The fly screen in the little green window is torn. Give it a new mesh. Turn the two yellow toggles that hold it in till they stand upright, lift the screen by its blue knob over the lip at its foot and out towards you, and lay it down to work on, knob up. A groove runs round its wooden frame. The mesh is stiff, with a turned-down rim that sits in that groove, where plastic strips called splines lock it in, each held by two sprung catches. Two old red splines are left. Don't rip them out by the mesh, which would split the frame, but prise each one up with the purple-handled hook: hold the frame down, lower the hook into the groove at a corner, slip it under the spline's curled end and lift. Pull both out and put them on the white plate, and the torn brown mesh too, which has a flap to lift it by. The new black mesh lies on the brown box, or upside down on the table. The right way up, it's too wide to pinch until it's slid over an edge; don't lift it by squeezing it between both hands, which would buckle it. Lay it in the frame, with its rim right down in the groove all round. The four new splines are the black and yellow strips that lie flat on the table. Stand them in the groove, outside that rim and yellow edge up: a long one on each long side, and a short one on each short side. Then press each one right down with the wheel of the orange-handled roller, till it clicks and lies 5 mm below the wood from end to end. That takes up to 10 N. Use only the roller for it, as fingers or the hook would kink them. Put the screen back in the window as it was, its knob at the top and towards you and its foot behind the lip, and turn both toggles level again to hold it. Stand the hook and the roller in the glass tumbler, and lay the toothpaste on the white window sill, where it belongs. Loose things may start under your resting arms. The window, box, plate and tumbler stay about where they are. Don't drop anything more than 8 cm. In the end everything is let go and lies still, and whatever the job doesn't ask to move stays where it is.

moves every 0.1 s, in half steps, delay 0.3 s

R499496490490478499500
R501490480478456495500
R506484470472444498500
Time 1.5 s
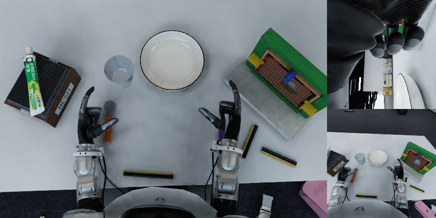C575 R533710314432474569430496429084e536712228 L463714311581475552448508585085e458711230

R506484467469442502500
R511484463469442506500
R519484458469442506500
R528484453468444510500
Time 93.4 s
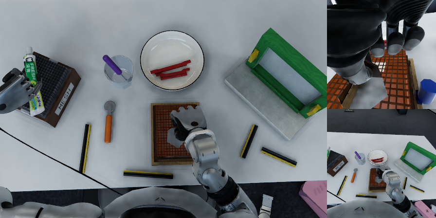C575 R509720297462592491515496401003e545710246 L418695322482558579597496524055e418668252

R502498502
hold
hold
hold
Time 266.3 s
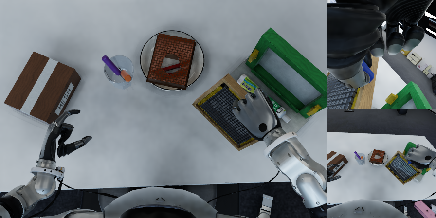C575 R549682302520588543571517432016e578659229 L451705296588527538463493592057e417667238

R545476524527510443490
R545496526525506459490
R543512530524500473490
R543530530522496483490
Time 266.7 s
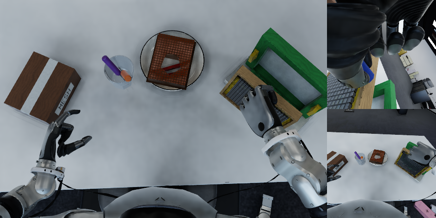C575 R556678305549569553573500432016e578659230 L451705296588527538463493592057e417667238

R544538532522496485490
R531524522517498490490
R519506512511500493490
R509490507508500499490
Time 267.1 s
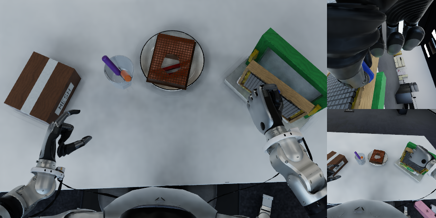C575 R562684309556556561575498434016e578659230 L451705296588527538463493592057e417667238

R507486507506502499490
R507486507506502499490
R507486507506502499490
R505488505
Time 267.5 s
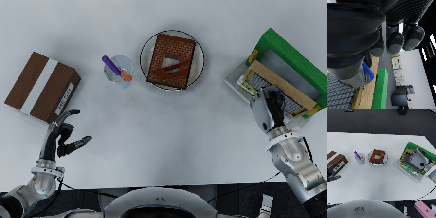C575 R563686310556553563576498435016e578659231 L451705296588527538463493592057e417667238

R501490504
R500494502
hold
hold
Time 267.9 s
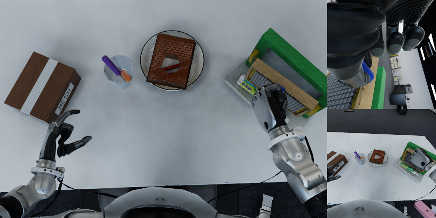C575 R564685310557552564575499434016e578658231 L451705296588527538463493592057e417667238

hold
R504504502
R505510505
R506512503
R506516503500502500490
R508516503
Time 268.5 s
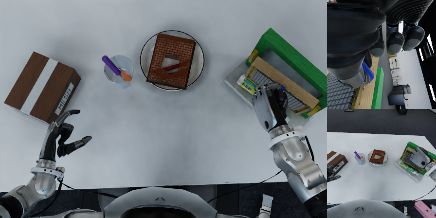C575 R565685311557551565575499434016e578658232 L451705296588527538463493592057e417667238

R506516503
R510518503
R510518503
R512518502
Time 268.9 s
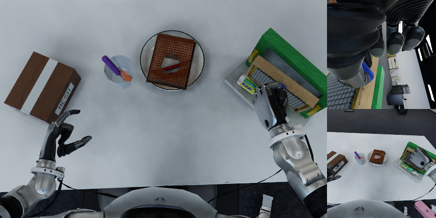C575 R565686312557550565575500434016e578656234 L451705296588527538463493592057e417667238

R514528498494502503490
R513530496492500499490
R510520499
R510516501496502498490
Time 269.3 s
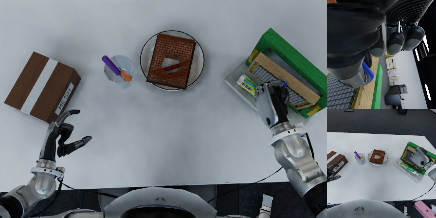C575 R567687313557550566575501434016e578657235 L451705296588527538463493592057e417667238

R510516503
R510516501496504499490
R507516505496508499490
R505514509496512499490
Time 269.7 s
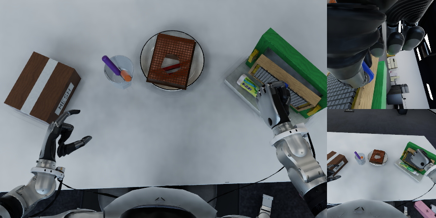C575 R568689314557550565575501433016e579660235 L451705296588527538463493592057e417667238

R503514506496510498490
R507516505495510495490
R511516505495510495490
R513512506496508498490
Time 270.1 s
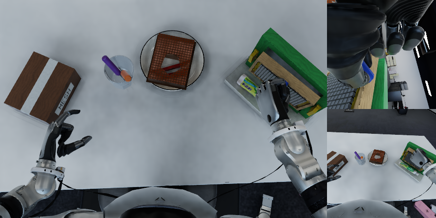C575 R568691316559551563572503431016e579665235 L451705296588527538463493592057e417667238

R515512506497508496490
R515512508497506496490
R513510506497506496490
R515510506496504499490
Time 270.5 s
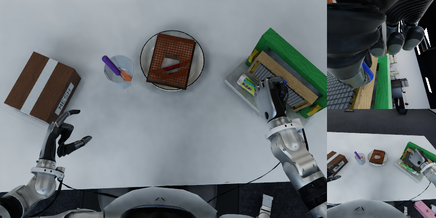C575 R569692317561551561570502429016e579668237 L451705296588527538463493592058e417667238

R515512506494504501490
R515514506492504501490
R515516506489504505490
R515516506487504506490
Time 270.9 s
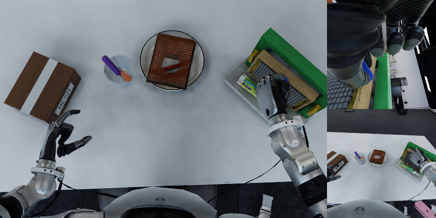C575 R570692319561550561569502428016e579669238 L451705296588527538463493592058e417667238

R514516502487504506490
R514516502485502508490
R516516504483504510490
R516516502483504510490
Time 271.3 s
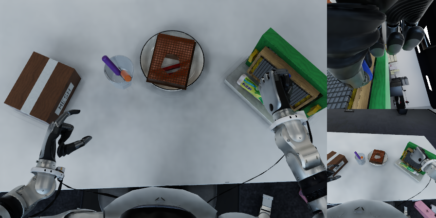C575 R572692321560553560569502428016e579670240 L451705296588527538463493592058e417667238

R516516502485504510490
R516516502483504510490
R514516500485504508490
R512520498485502508490
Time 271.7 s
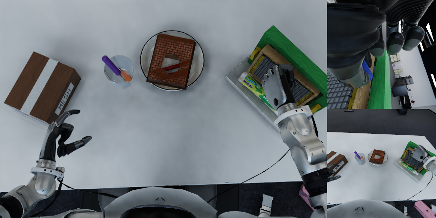C575 R573692323558558557569502428016e579669241 L451705296588527538463493592058e417667238

R510524497487502506490
R508526497487504504490
R505526495490504503490
R500500500500500500490
